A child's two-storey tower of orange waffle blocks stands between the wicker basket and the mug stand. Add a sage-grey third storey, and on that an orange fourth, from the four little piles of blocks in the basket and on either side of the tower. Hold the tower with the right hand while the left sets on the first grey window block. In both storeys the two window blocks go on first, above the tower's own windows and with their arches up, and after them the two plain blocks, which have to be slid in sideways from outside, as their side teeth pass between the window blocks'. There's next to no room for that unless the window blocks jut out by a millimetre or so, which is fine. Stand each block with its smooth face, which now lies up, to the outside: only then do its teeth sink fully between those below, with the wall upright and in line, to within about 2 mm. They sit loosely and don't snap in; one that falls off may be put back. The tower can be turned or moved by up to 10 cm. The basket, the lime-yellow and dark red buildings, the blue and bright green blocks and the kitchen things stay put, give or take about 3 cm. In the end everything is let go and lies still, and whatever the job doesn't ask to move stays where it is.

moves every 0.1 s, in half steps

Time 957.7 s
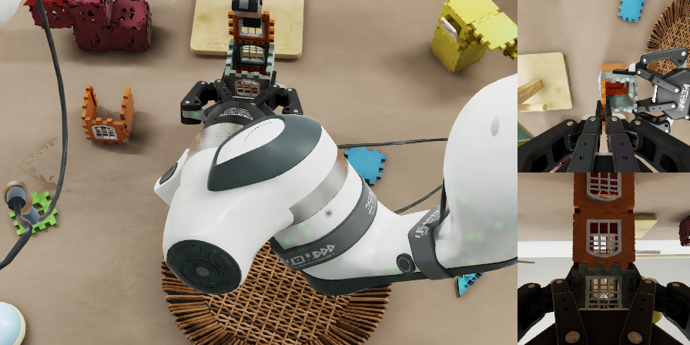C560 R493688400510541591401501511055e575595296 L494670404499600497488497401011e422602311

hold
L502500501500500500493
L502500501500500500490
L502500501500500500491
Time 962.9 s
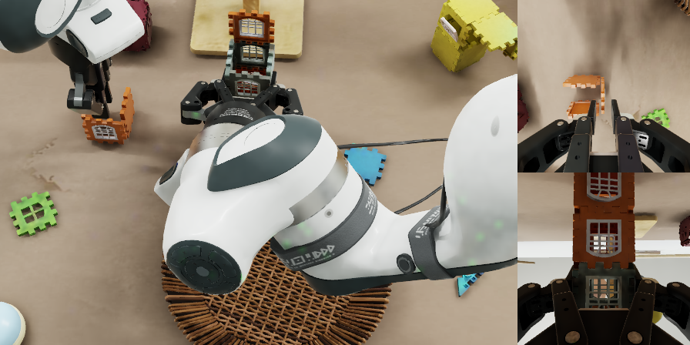C560 R493688400510541591401501511054e575595296 L447696391499600497493497400022e406586290

L486532498506502499500
L486520498
L487512500
L487508500
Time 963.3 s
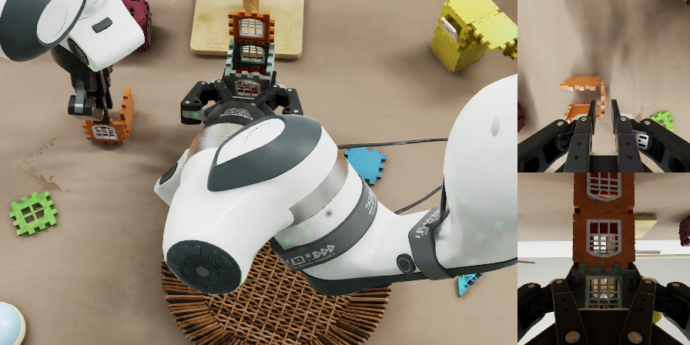C560 R493688400510541591401501511054e575595296 L446699391499600497493497400022e406586291

L488506498
L488508498
L488508498
L488506498
L490502497
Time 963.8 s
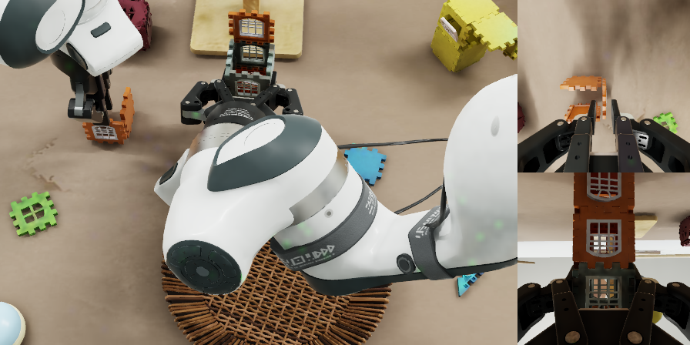C560 R493688400510541591401501511054e575595296 L446700392499600499493499400022e406586291

L491496495
L494492495
L495492496
L498494499
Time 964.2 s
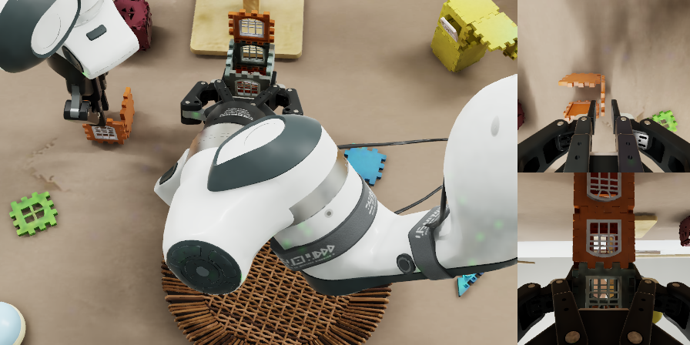C560 R493688400510541591401501511054e575595296 L445700391499600500493500400022e406585290

hold
hold
L503504500
L503504500
L503502500
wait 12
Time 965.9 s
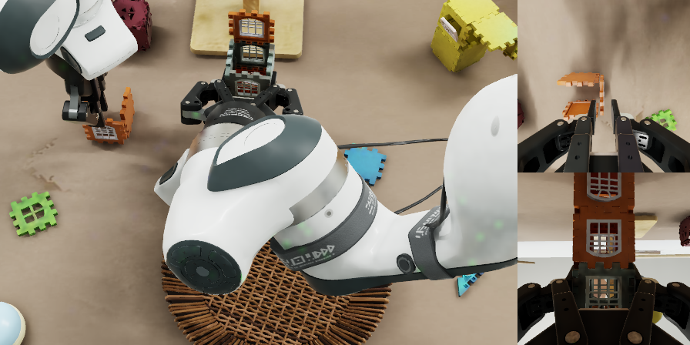C560 R493688400510541591401501511054e575595296 L445700391499600500493500400022e406585289

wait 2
L500504503
L500508503
L500516503
L500522503
L500520503
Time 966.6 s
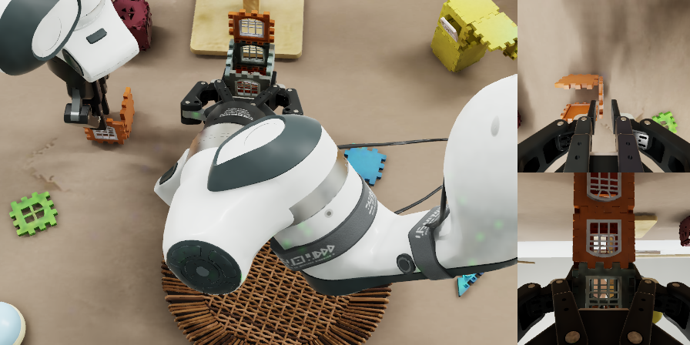C560 R493688400510541591401501511054e575595296 L445701391500600499493499400022e406586290

L499520504
L499520504
L497518503
L497518503
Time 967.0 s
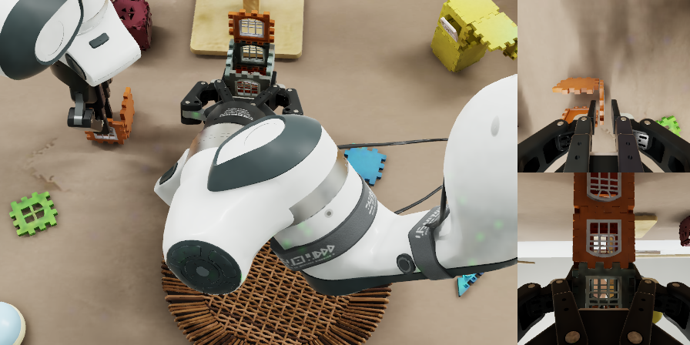C560 R493688400510541591401501511054e575595296 L446704391500600498493498400022e406587292

L496518502
L495514503
L493512502
L493508502
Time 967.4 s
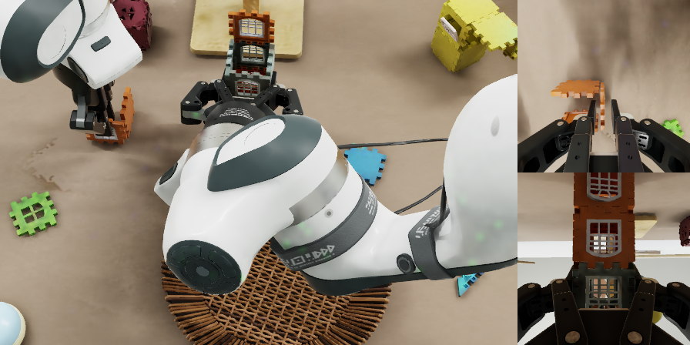C560 R493688400510541591401501511054e575595296 L446705391501600498493498400022e406587293

L492506501
L492504501
L492504501
L492504501
L493504499
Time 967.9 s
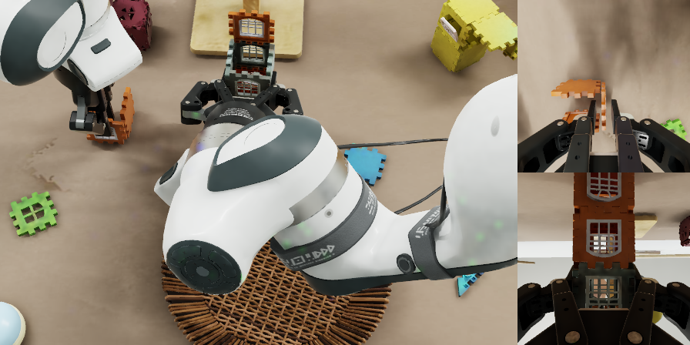C560 R493688400510541591401501511054e575595296 L445706392500600499491499400022e406587293

L494502498
L497498497
L497498497
L498496499
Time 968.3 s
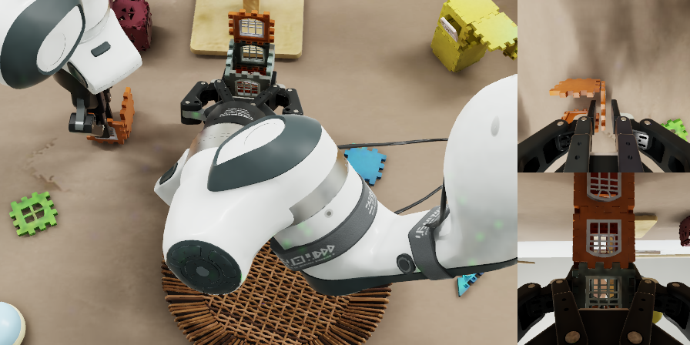C560 R493688400510541591401501511054e575595296 L445707392500600500492500400022e406587293

L498496499
L500496497
L500496497
L500496497
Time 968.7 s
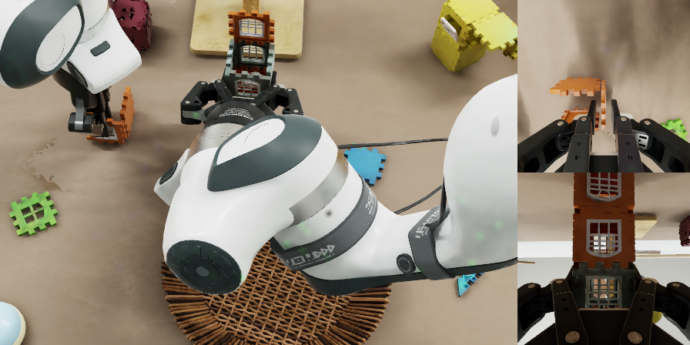C560 R493688400510541591401501511054e575595296 L445706392499600500493500400022e406587293

hold
hold
hold
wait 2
L503500500498500499491
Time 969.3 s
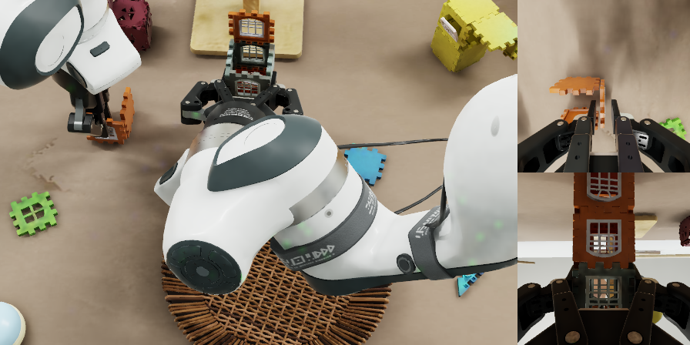C560 R493688400510541591401501511054e575595296 L445706391499600500493500400021e406587292

L503500500498500499491
L502500501498500499491
hold
hold
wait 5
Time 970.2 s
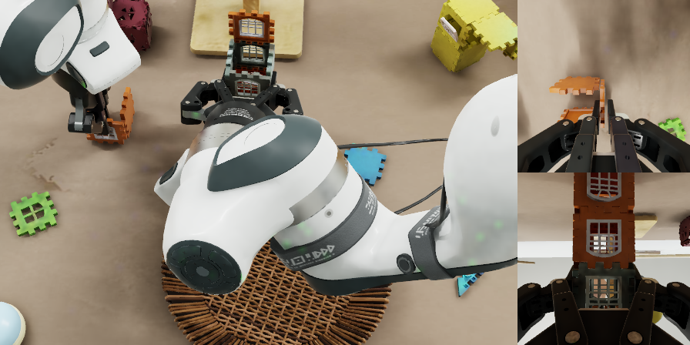C560 R493688400510541591401501511054e575595296 L445706391499600500493500400012e406587292

L503500500498500499495
L502500501500502500495
hold
hold
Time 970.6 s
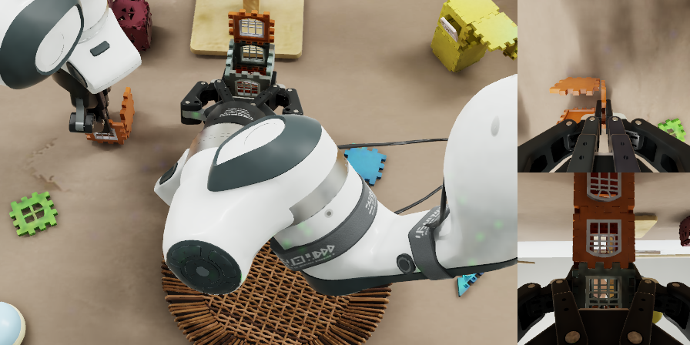C560 R493688400510541591401501511054e575595296 L445706391500600500493500400007e406587292

hold
hold
hold
hold
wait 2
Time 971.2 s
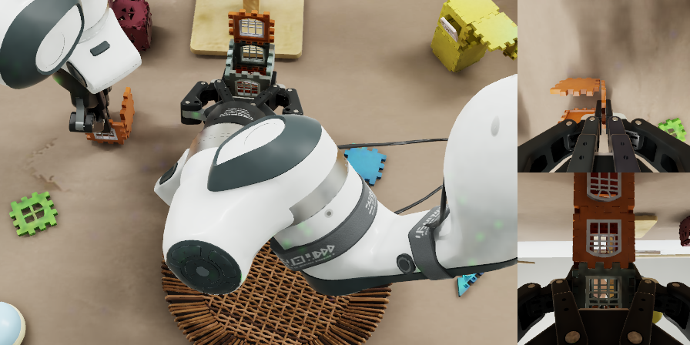C560 R493688400510541591401501511054e575595296 L445706391500600500492500400007e406587292

L500502500500500500492
L500502500500500500492
L500502500500500500493
L500502500500500500494
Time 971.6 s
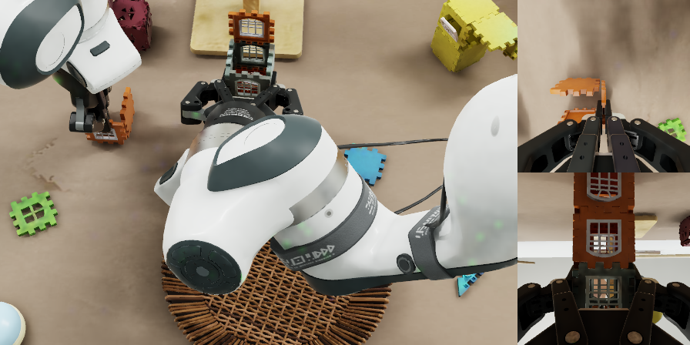C560 R493688400510541591401501511054e575595296 L445706391500600500492500400006e406587292

L500502500500500500494
L500502500500500500494
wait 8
L498502499
L498502496
L499502492
L497502487
L499494486
L498488483
L498468483
L498450483
L497418485
L499390486
L500366487
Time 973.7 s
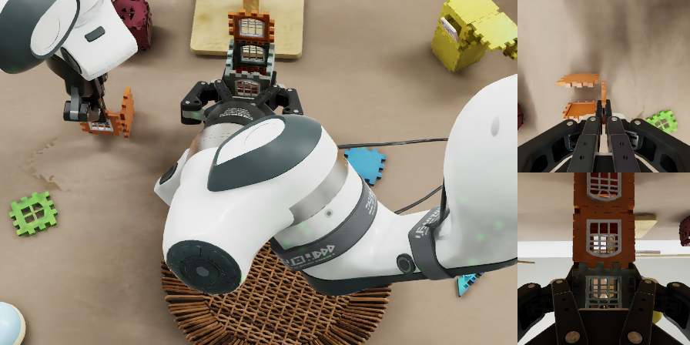C560 R493688400510541591401501511054e575595296 L445698391499600500492500400006e406585289

L502352486
L504348485
L506350487
L523362488
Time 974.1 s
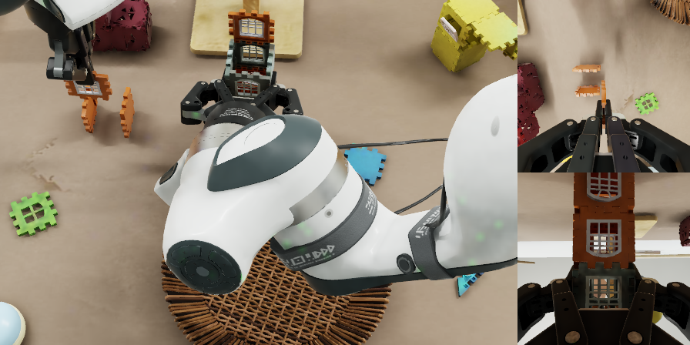C560 R493688400510541591401501511054e575595296 L445678391499600500492500400006e406583282

L540374489
L572404492500502497494
L595430496
L612460497500500497494
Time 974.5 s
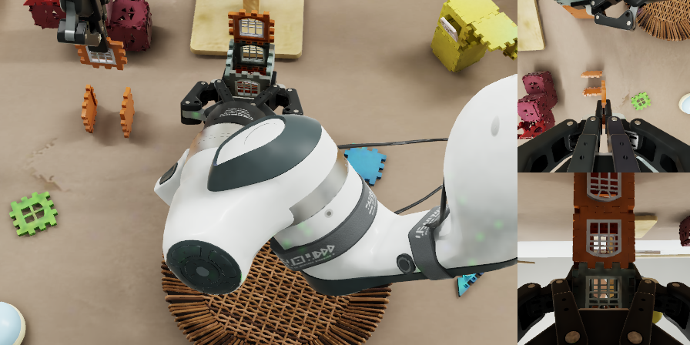C560 R493688400510541591401501511054e575595296 L454664390499600502489502401006e408582280

L621480502498500499494
L621492507
L619496513500498500494
L617496516
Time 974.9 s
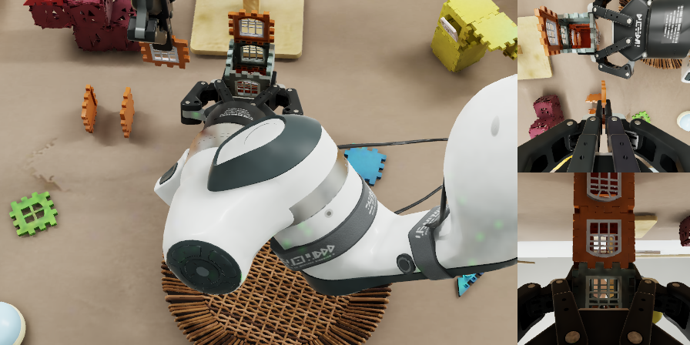C560 R493688400510541591401501511054e575595296 L472663390500600502486502401006e411585286

L614494517500498500494
L602492515
L592490514
L573494512500494503494
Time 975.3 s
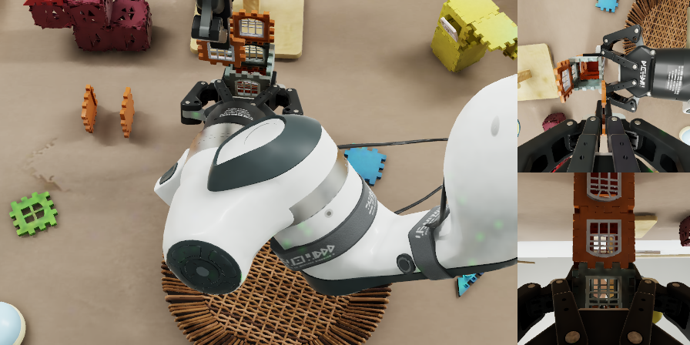C560 R493688400510541591401501511054e575595296 L486664391500600502485502401006e415589294

L558498512500492503494
L539504509500492503494
L523508506500494500494
L512506505
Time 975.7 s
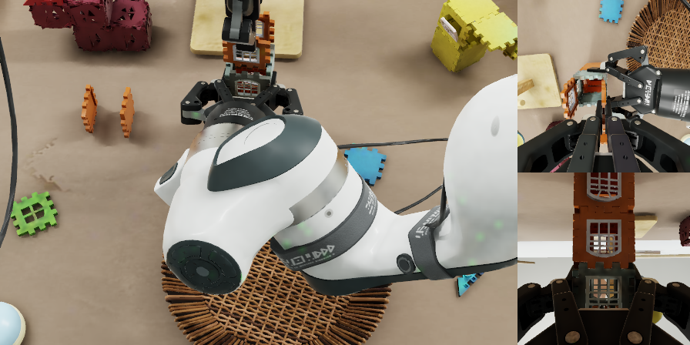C560 R493688400510541591401501511054e575595296 L492667392500600501485501401006e417592298

L505502504502494501494
L505496504503494500494
L505492504503494500494
L505490504503494500494
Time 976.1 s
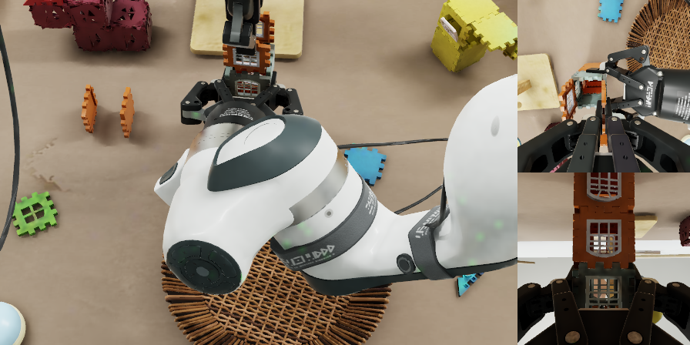C560 R493688400510541591401501511054e575595296 L492667392500600500485500401006e417592299

L505490504503494500494
L505490504503494500494
L505490504503494500494
L506490502
L504494501
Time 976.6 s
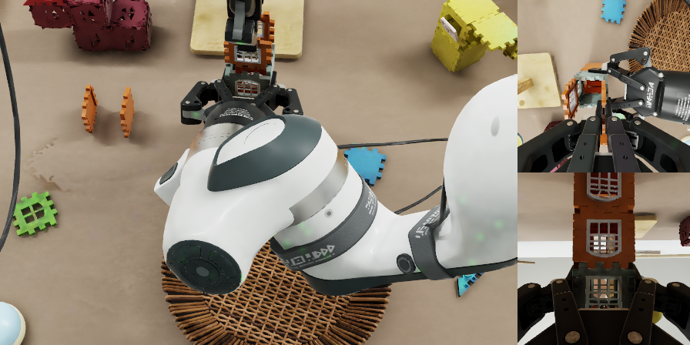C560 R493688400510541591401501511054e575595296 L493666393500600501487501401006e417592299

L503496500
hold
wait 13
L498502499497500500494
L497502497494500501494
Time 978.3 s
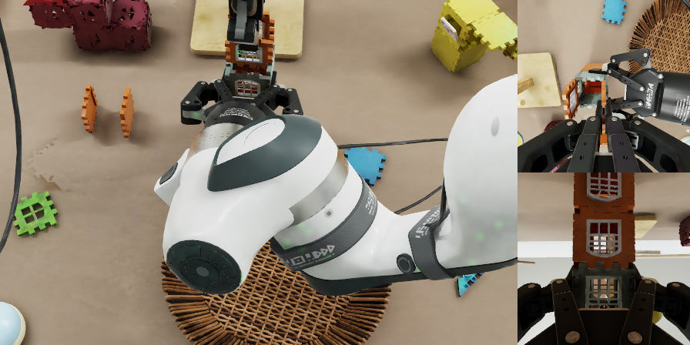C560 R493688400510541591401501511054e575595296 L493666392499600501488501401006e417592299

L500502497
L501504498
L503504497
L503504497
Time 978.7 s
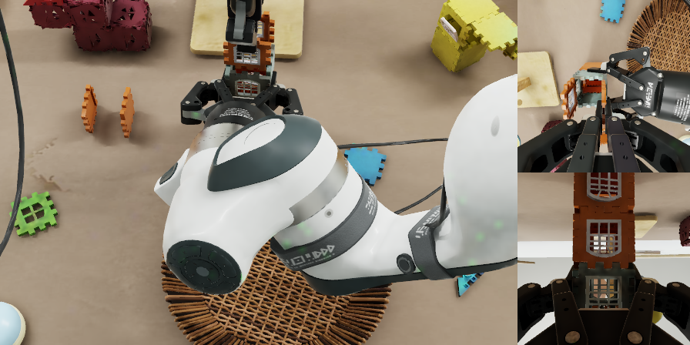C560 R493688400510541591401501511054e575595296 L492667392499600500488500401006e418593300

L501502496
L502502494
L502504494
L501504493
L501504493
L501504493
L501504493
L501504493
L499504494
L499502494
hold
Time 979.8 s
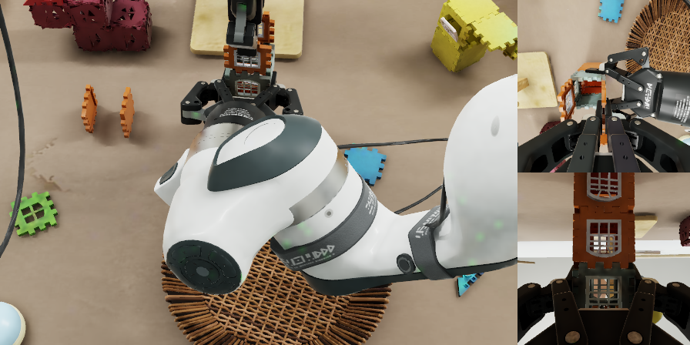C560 R493688400510541591401501511054e575595296 L492668392499600499488499401006e418593300

hold
hold
hold
hold
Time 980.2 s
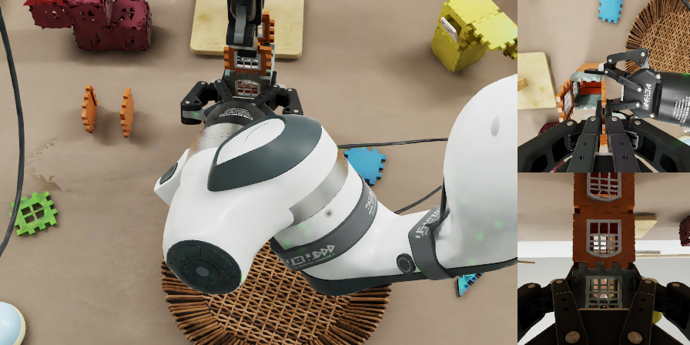C560 R493688400510541591401501511054e575595296 L492668391499600499488498401006e417593300

hold
hold
hold
hold
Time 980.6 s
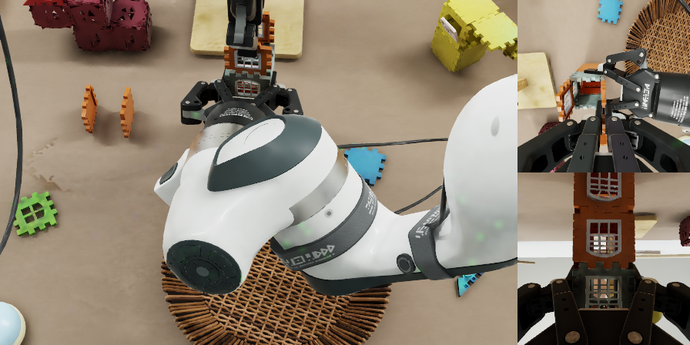C560 R493688400510541591401501511054e575595296 L493667391499600499488499401006e417592299

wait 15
L502502501
hold
L502504501
L502506501
L502508501
L502508501
L500508500
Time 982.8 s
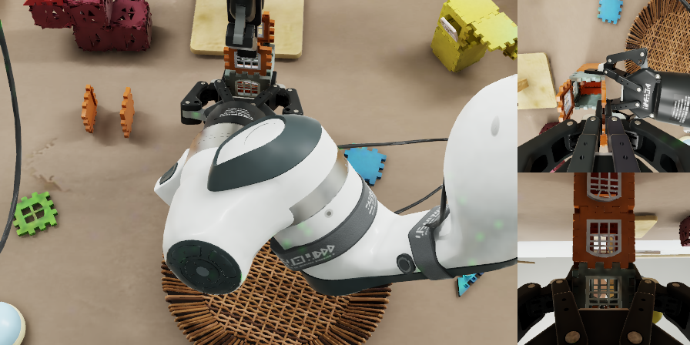C560 R493688400510541591401501511054e575595296 L492668391500600499488499401006e417592299

L500508500
L500506500
L500506500
L500506500
L500506500
L500506500
L500506500
L500506500
L500506500
L500506500
L500506500
L500506500
L500506500
L500506500
L500506500
L500506500
L500506500
L500504500
L500502500
L500500500
hold
L497500500
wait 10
L497498500
hold
L497496500
L497496500
L498496499
L501492498
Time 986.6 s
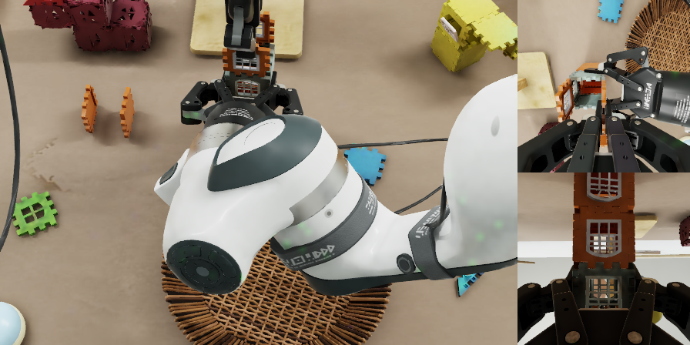C560 R493688400510541591401501511054e575595296 L492668391500600499488499401006e417592299

L501492498
L501492498
L501492498
L501492498
L501492498
L501492498
L501494498
hold
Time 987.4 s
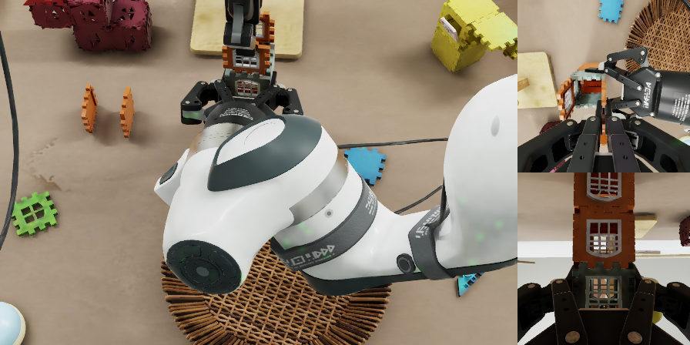C560 R493688400510541591401501511054e575595296 L492667391500600500488500401006e417592299

hold
hold
hold
hold
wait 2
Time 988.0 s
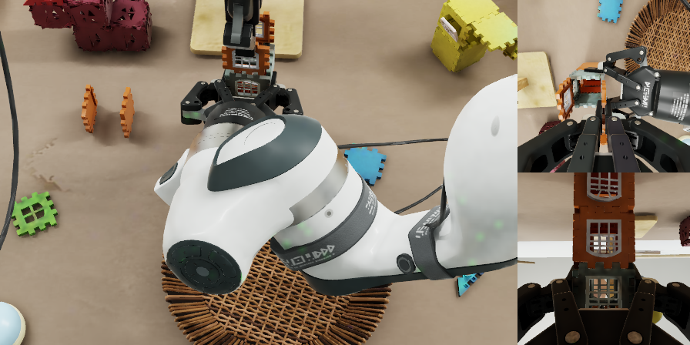C560 R493688400510541591401501511054e575595296 L492667391499600499488499401006e417592299

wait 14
L499502502
hold
L499504502
L499504502
L499506502
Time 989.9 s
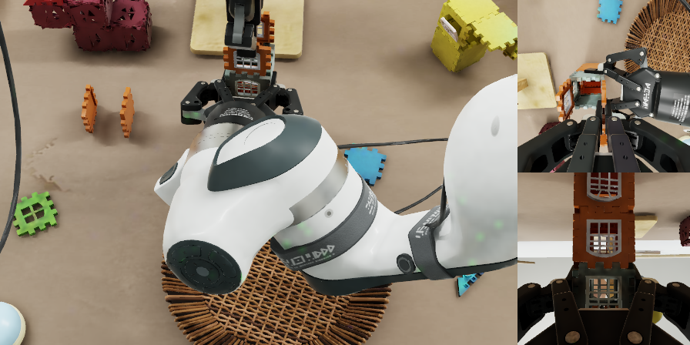C560 R493688400510541591401501511054e575595296 L492668391500600499488499401006e417592299

L499506502
L499504502
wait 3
L499502502
L499504502
L499506502
L500506500
L500506500
L500508500
L500506500
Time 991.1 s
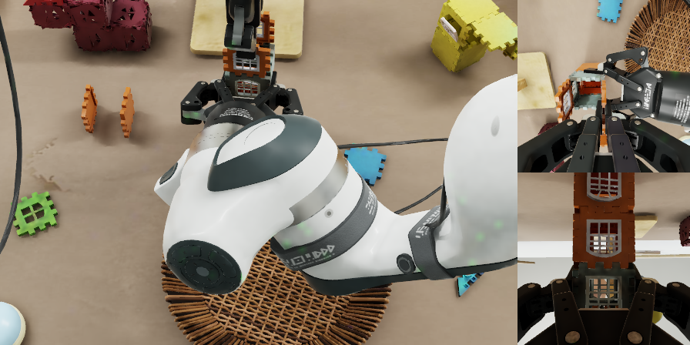C560 R493688400510541591401501511054e575595296 L492669391499600498488498401006e417592300

L500506500
L500504500
L500504500
hold
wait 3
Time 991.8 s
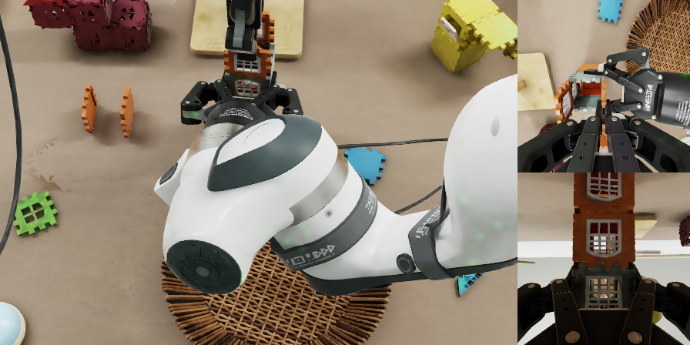C560 R493688400510541591401501511054e575595296 L492669391499600499488499401006e417592300

hold
hold
hold
hold
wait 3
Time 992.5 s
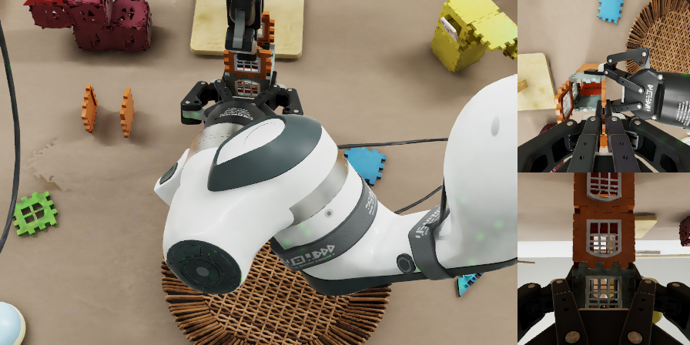C560 R493688400510541591401501511054e575595296 L492669391499600499488499401006e417592299

hold
hold
hold
hold
hold
hold
hold
hold
hold
hold
hold
hold
L501502498
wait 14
L501500498500500500514
hold
hold
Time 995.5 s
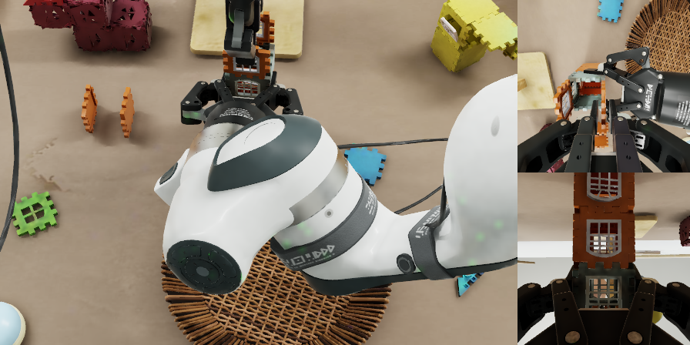C560 R493688400510541591401501511054e575595296 L492669391499600499488499401018e417592299

L500498500500500500493
L502498501500500500490
L502498501500500500491
hold
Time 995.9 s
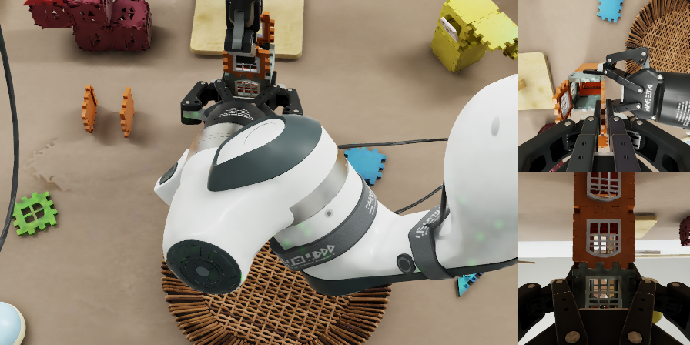C560 R493688400510541591401501511054e575595296 L492670391499600499488499401009e417592299

hold
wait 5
L500498503500500500512
L499498502500500500512
L499500502500500500511
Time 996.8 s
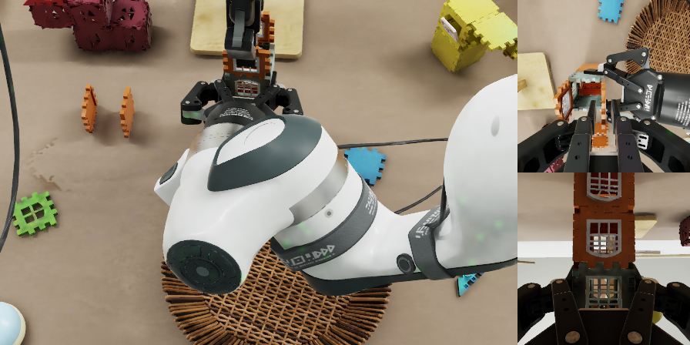C560 R493688400510541591401501511054e575595296 L492669391500600499488499401022e417592299

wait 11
L500496500
L500490500
L500478500
L500464500
L501456498
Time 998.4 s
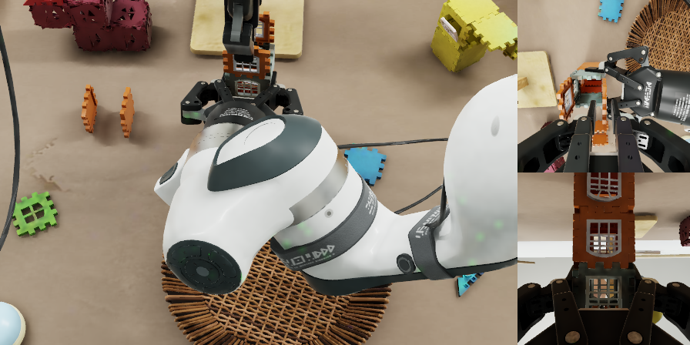C560 R493688400510541591401501511054e575595296 L492667392499600499489499401022e417592299

L503450497
L500458497
L495466496
L476478501500494500500
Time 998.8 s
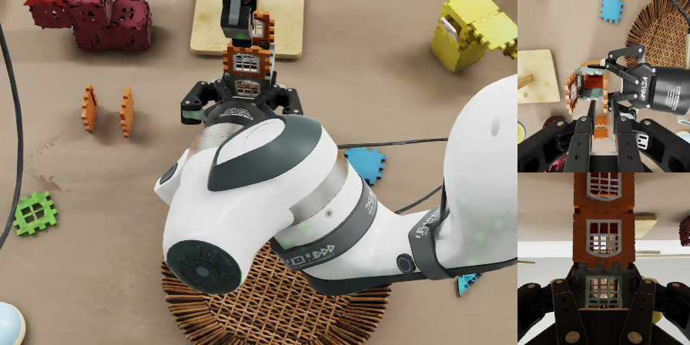C560 R493688400510541591401501511054e575595296 L491662392499600500489499401022e417592299

L456486503500484500500
L427492509501458498500
L404494512501434498500
L390498510501408498500
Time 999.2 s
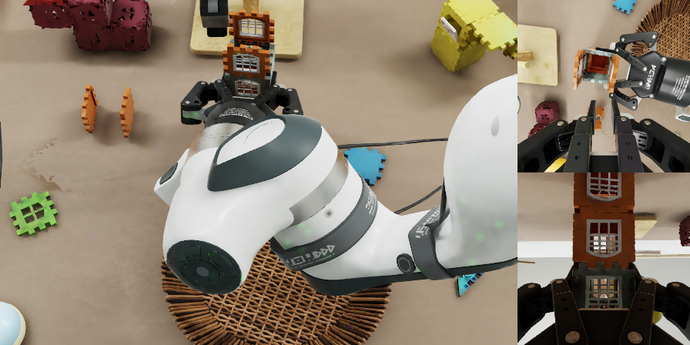C560 R493688400510541591401501511054e575595296 L482660395499600499511499401022e415591297

L387502507503390500500
L390518507503380500500
L393534507506376499500
L403560507506376499500
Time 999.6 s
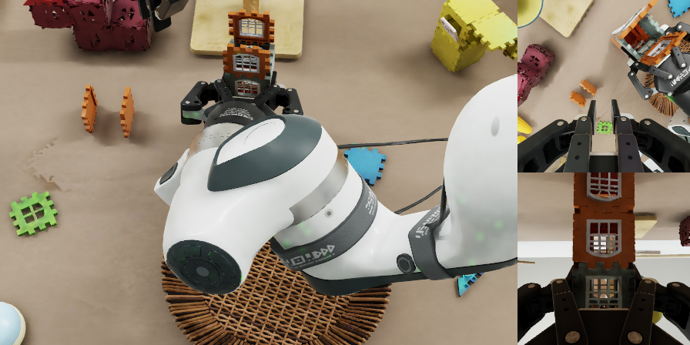C560 R493688400510541591401501511054e575595296 L465663398499600497565499424022e411588294

L410580505506374499500
L428594502506382499500
L442600501506392499500
L463600498506418499500
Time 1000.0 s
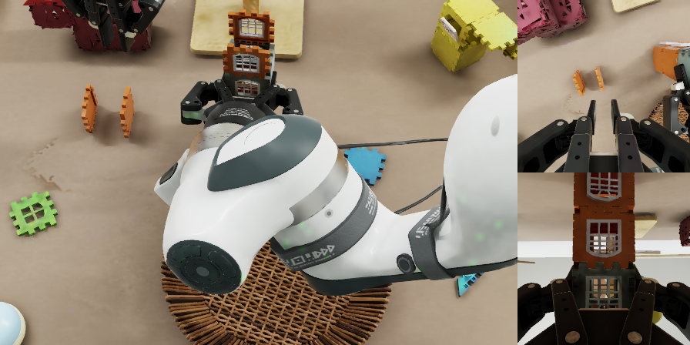C560 R493688400510541591401501511054e575595296 L454676399499600497596500472022e409587293

L478598495507440498500
L491594495505464497500
L498594499505480497500
L502584501505490497500
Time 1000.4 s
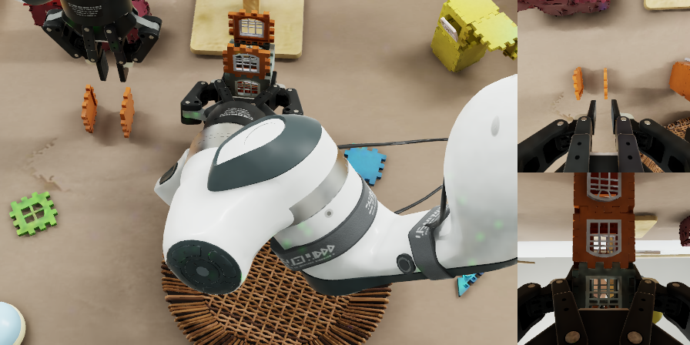C560 R493688400510541591401501511054e575595296 L451690398499600497600501491022e408588294

L505574504505494497500
L505556504506498499500
L503544505506498499500
L502528507506500499500
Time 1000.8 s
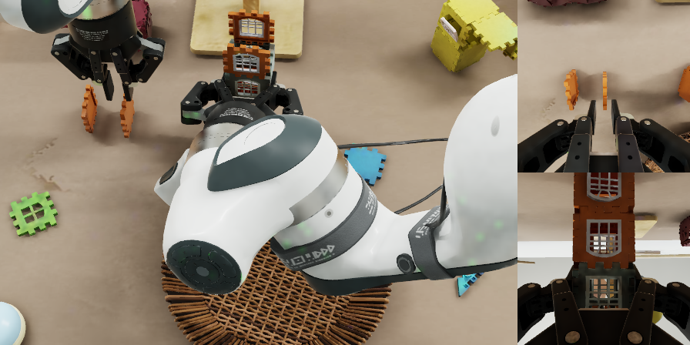C560 R493688400510541591401501511054e575595296 L452698398500600496600500493022e409589297

L502518507507500501500
L501510508507500501500
L502506507507500501500
L501504508507500501500
